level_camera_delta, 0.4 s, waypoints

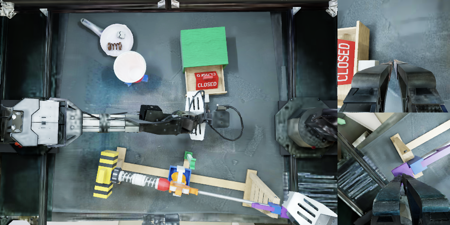R 285 599 -201, -15 97 -20, -79 1 62, 0. L 113 815 66, 53 82 24, 8 23 -97, 0. Camera 846, -2 100 7, 100 2 0

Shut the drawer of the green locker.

R500450540500516500516 L500500550500500500500
